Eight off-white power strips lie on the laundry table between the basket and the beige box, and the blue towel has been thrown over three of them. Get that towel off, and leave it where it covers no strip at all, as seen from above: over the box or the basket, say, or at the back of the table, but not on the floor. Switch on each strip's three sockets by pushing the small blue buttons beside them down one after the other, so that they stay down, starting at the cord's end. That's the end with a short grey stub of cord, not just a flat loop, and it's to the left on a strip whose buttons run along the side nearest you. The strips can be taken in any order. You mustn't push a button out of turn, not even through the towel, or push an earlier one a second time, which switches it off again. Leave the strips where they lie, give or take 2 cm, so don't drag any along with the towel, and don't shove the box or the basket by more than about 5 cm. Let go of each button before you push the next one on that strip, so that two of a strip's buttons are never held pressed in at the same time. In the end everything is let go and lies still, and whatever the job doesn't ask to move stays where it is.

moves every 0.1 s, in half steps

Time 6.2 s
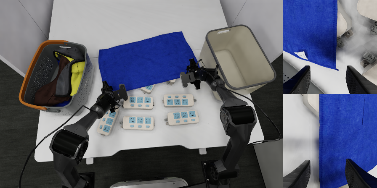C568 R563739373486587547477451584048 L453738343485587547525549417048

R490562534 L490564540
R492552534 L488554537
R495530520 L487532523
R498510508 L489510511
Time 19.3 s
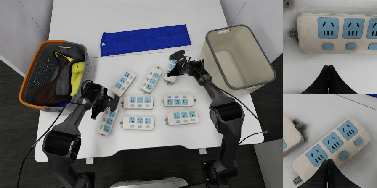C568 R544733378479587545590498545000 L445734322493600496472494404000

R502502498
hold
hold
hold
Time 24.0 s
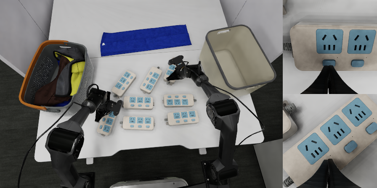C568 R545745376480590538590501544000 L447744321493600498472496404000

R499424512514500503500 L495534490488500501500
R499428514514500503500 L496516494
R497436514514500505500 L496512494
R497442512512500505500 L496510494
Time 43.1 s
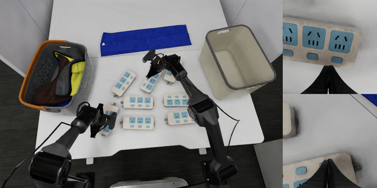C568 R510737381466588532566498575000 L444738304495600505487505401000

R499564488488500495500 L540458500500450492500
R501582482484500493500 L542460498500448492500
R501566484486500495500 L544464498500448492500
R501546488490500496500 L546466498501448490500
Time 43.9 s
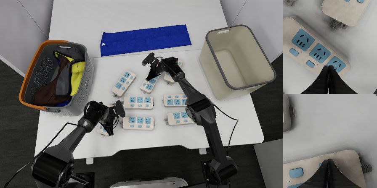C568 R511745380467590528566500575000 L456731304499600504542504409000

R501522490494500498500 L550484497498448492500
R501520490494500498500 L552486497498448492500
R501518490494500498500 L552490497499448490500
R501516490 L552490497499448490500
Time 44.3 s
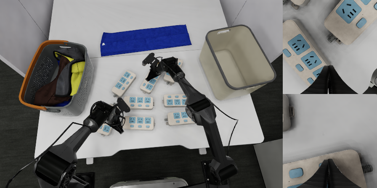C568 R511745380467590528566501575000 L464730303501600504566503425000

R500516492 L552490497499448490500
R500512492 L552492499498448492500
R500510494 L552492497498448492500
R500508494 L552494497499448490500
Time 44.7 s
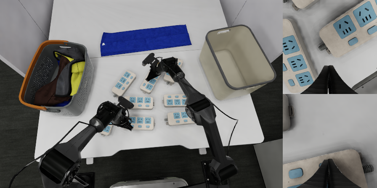C568 R511745380467590528566501575000 L471730303502600504584500446000

R500508494 L552498497499448490500
R500508496 L552500499499448490500
R500508496 L550502501499452490500
R500508496 L546502504501456490500
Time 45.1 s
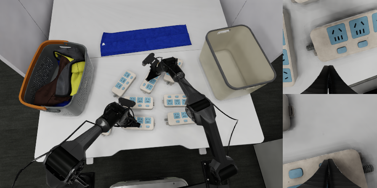C568 R511745380467590528566501575000 L477732301503600503596498471000

R500506496 L540502506502464490500
R500506496 L530498505502476492500
R500506496 L528498505502482494500
R500506496 L528498505502482494500
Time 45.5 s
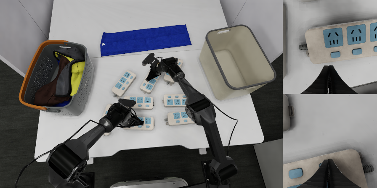C568 R511745380467590528566501575000 L480733301504600503599496484000

R500506496 L530498505504480492500
R500506496 L528498505504478492500
R500504496 L528498505504478492500
R500504498 L522498505502486494500
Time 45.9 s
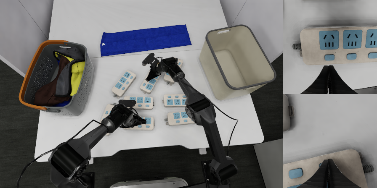C568 R511745380467590528566501575000 L483734301505600504600495495000

R500504498 L516496505502492496500
R500504498 L514492505
R500504498 L514490505504498496500
R500504498 L514490505504500496500
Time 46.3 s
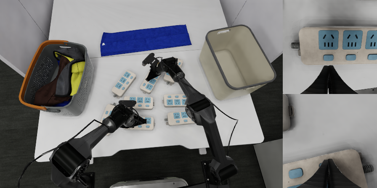C568 R511745380467590528566501575000 L483735301505600504600495497000

R500504498 L512490507
R500504498 L510490506
R500504498 L506492504
R500504498 L504496502
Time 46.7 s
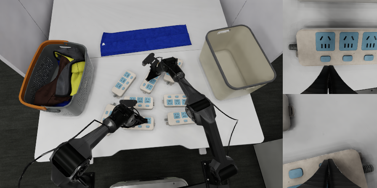C568 R511745380467590528566501575000 L484734302506600505600494497000

L502496500
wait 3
R498474502504500502500 L502508500498498500500
R498444508510500504500 L504518500496498502500
R495418512514500507500 L504526502494498504500
R497420514514500507500 L502526500492500504500
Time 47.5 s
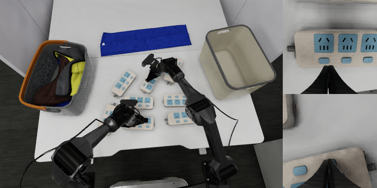C568 R510745377468591525565502576000 L485736302506600505600494498000

R499422522516502507500 L500522496494500504500
R500424530520504509500 L498520494494500504500
R502424534520504509500 L494526492492500506500
R502424536520504509500 L493534490490500507500
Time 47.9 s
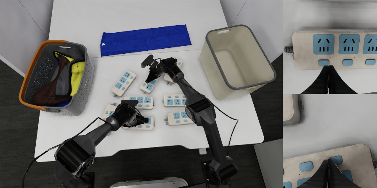C568 R510745376468592523564503576000 L485738302504600503600496498000

R496418530522504509500 L487556483485500511500
R493410524523506511500 L483570477481500515500
R493418522523504511500 L485558481483500511500
R487428515522504509500 L489536487490500507500
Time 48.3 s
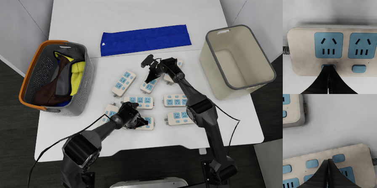C568 R509742374468591525565503576000 L484746300499600496600501498000

R484438509520504509500 L494516492494500504500
R480446501518504509500 L494514492494500504500
R480448501518504509500 L494514492496500504500
R485446511518504509500 L492514492494500504500
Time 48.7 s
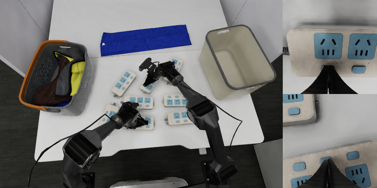C568 R506742369467591524565503576000 L484746300499600496600501498000

R491450520518504507500 L492514492494500504500
R493454524518504507500 L494512492
R495458524516504507500 L494510494
R495454526516504507500 L494508494
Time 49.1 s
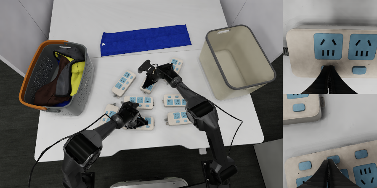C568 R505744367468592523565503576000 L484746300499600496600501498000

R497454528516504507500 L496508496
R498460530516504507500 L496508496
R498464530516504507500 L496508496
R498466530516504507500 L496508496
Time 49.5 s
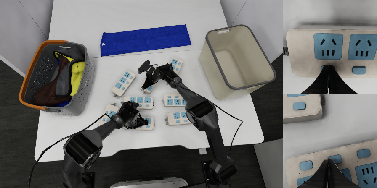C568 R505745367468592523565504576000 L484746300499600495600501498000

R498462530516504507500 L496508496
R498460532516504507500 L496508496
R498458532516504507500 L496508496
R498458532516502507500 L496508496
R498458532516502507500 L496508496
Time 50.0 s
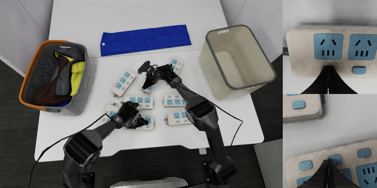C568 R505745367468592523565503576000 L484746300499600495600501498000

R498458532516502507500 L496508496
R498460530514504507500 L496508494
R499464524512502505500 L496508496
R501472516508502502500 L494508496
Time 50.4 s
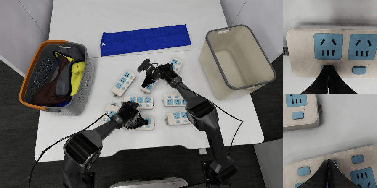C568 R504742369466590528566501575000 L484746300499600495600501498000

R502484508 L494508496
R502496502 L496508494
L496508494
L494508496
L494508494
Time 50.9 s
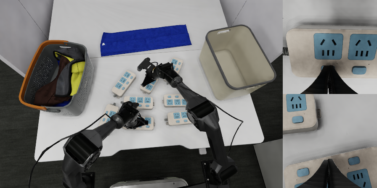C568 R504740370466589529566500575000 L484746300499600495600501498000

R504520496496500500500 L502480502506500496500
R508540492492500498500 L507450510513500489500
R510554491490500496500 L511430515517500485500
R509554488490500496500 L513430517517500485500
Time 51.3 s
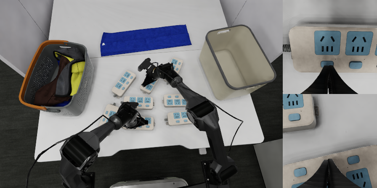C568 R505743370467590528566501575000 L484742300502600498600498499000

R507542488492498496500 L523444515515500489500
R502528490494498498500 L532456510510500493500
R502522492 L542468506508500494500
R502522492 L546474504506500496500
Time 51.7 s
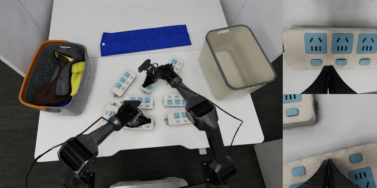C568 R505745370468591528566501575000 L489738301505600502600495498000

R502522492 L538482502
R502522492 L524486501
R502520494 L516490503502502500500
R502520494 L510494502500502500500
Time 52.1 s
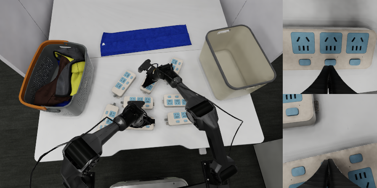C568 R505745370467590527566501575000 L493739301505600501600495499000

R502518494 L510496502500502502500
R502516494 L510496501
R502514494 L512496499500502502500
R502510494 L512496501
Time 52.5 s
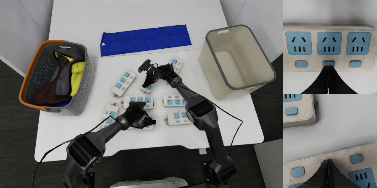C568 R505745370467591527566501575000 L494742300503600499600497498000

R502510494 L510490502
R502510494 L508484504
R502510496 L506480504
R502508496 L506480506
R502508496 L506480504
R502508496 L506480504
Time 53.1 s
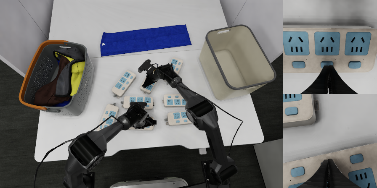C568 R505745370467591527566501575000 L494743300502600498600498498000

R502508496 L504482504
R502506496 L502486504
R500506496 L502488504
R500506496 L500492504
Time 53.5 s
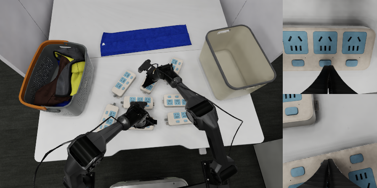C568 R505745370467591527566501575000 L495741300503600499600497498000

R500506496 L500496502
R500506496
R500506498
R500504498
R500504498
R500504498
R500504498
R500504500
R500504498
R500504498
R500504498
R500474504504500502500 L494520496496498504500
R498444508510500504500 L489538489492498510500
R495418512514500507500 L485554485487500511500
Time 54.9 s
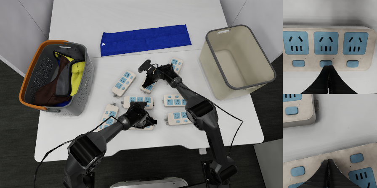C568 R506745369467591527566501575000 L495743300502600498600498499000

R495420514514502507500 L485548485489500511500
R493424518514502509500 L489530489492500508500
R491426522516502509500 L492516494496500504500
R491426524518500509500 L492516494
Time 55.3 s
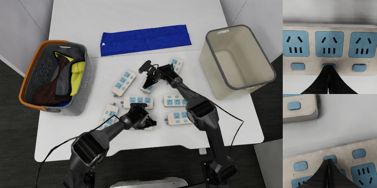C568 R506745368468591525565502576000 L494745299499600496600500499000

R491426524518502509500 L492516494
R485418515518502509500 L494516494
R480418507518502509500 L494514494
R476440493514500509500 L494514494
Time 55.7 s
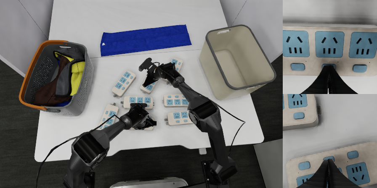C568 R506738368466589529566501575000 L494746299499600496600501499000

R473462483510500506500 L494512496
R469478474508500504500 L496508496
R467484474508500504500 L496508496
R473480487508500504500 L496506496
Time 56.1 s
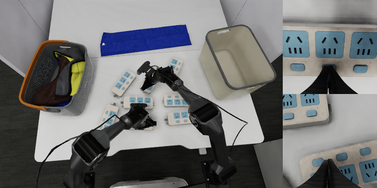C568 R503739363466589529566502575000 L494746299499600495600501499000

R478482493508500502500 L496506496
R482484497506500502500 L496506498
R484486497506500502500 L496506498
R484484501506500502500 L496506498
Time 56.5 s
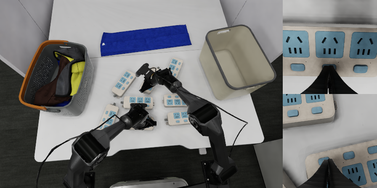C568 R502740361466590528566502575000 L494746299499600495600501499000

R486488503506500502500 L496506498
R488490505506498502500 L496506498
R490496505 L496506498
R490498503504498500500 L496506498
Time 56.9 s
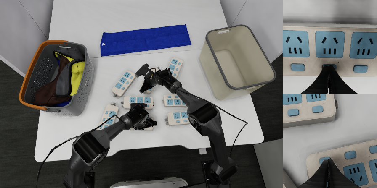C568 R502741361466590528567502575000 L494746299499600495600501499000

R490496505 L496506498
R490492505 L496506498
R488488505506498502500 L496506498
R488484507506498502500 L496506498
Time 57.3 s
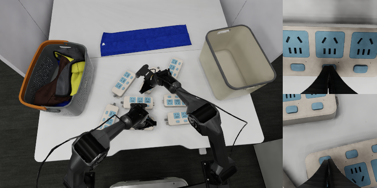C568 R502742360467590527567502575000 L494746299499600495600501499000

R488484507506498502500 L496506498
R490484507506500502500 L496506498
R492488504 L496506498
R496492504 L496506498
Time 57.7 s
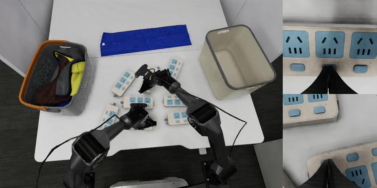C568 R501741361466590528566501575000 L494746299499600495600501499000

R498494504 L496506498
R500494504 L496506498
R500494502 L496504498
R500496502 L496506498
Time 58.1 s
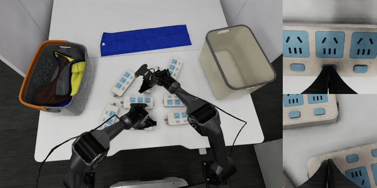C568 R501741361466590529566501575000 L494746299499600495600501499000

R500496502 L496506498
L496504498
L496504498
L496506498
L496506498
R500518496498498498500 L504476504504500494500
R501536490494498496500 L509448510511500489500
R501550488492498496500 L513426515515500485500
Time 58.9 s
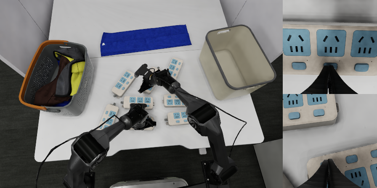C568 R500741361466590529566501575000 L493745299499600496600501499000

R501550486492498494500 L515426519517500485500
R501540488494498496500 L529434519515500485500
R501528490494500498500 L539446514511500489500
R500522492 L550458510508500490500
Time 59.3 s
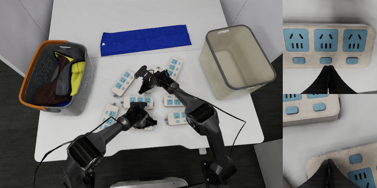C568 R500744361467590528566501575000 L496740300503600499600497498000

R502522490 L556464509506500492500
R502520490 L550474508506498492500
R502520492 L536476508504498494500
R502518492 L528478507504498494500
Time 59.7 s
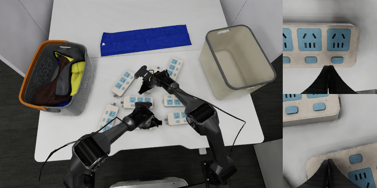C568 R500745361467590528566501575000 L501740299502600499600498498000

R502518492 L524482507504500494500
R502516492 L524484507504500494500
R502514492 L526486507504500496500
R502512494 L526484509504498496500
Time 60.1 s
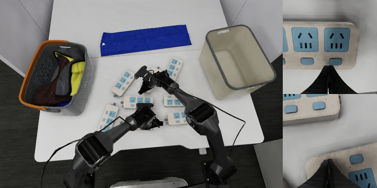C568 R500745361467590528566501575000 L502743298501600497600499498000

R502510494 L526484509
R502508494 L521478511504498494500
R502508494 L519474511506500492500
R502508494 L517470513506500492500
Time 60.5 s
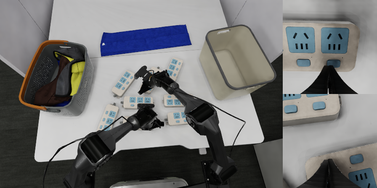C568 R500745361467590528566501575000 L502744298499600496600501499000

R502508494 L517470513506500492500
R502508494 L517468511506500492500
R502506494 L517468511506500492500
R502506496 L516472509506500492500
R502506496 L512478507504500494500
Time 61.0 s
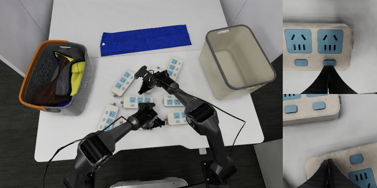C568 R500745361467590528566501575000 L504742299501600498600499498000

R500506496 L506486504
R500504498 L504492502
R500504498
R500504498
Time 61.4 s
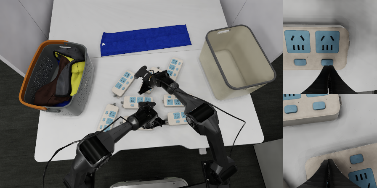C568 R500745361467590528566501575000 L505741300502600499600498498000

R500504498
R500504498
R500504498
R500504498
hold
R500504498
R500504498
R498474504506500502500 L496520496498500504500
R496444508510500504500 L492538492494500508500
R493418512514500509500 L489554487489500511500
R493420514514500509500 L489550489491500512500
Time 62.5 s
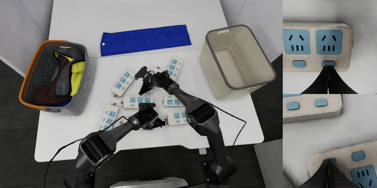C568 R501745359468591526566502575000 L504745299500600496600500498000

R493424520514500509500 L492532494494500508500
R489426525516500509500 L494518498
R489426527518500509500 L496516496
R487426529517502511500 L496518498
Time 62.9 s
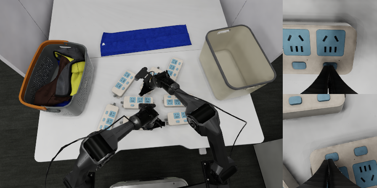C568 R502745358468592525566502575000 L504746298499600495600501498000

R511408523514514509500 L494518498
R537402512506524504500 L494518498
R544422504500526502500 L496516498
R560448493492528498500 L496514498
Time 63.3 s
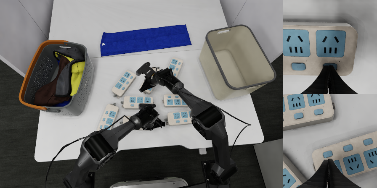C568 R504732358469590529572503569000 L504746298498600495600502498000

R577464488488532495500 L496510498
R571470492490528496500 L496510498
R577474492490530496500 L496510498
R583478488490532494500 L496508498
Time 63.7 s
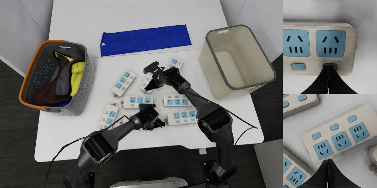C568 R514729355476593526582506557000 L504746298498600495600502498000

R573482490492528496500 L496508496
R579488488492530496500 L496508496
R583490486490532496500 L496508496
R573492490492528496500 L494508496
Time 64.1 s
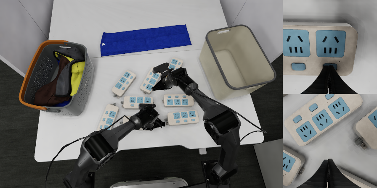C568 R526729351483596522590507542000 L504746298498600495600502498000

R577494490490530494500 L496508496
R583498486490532494500 L496508496
R573498488492528496500 L496508496
R575502488490528496500 L494508496
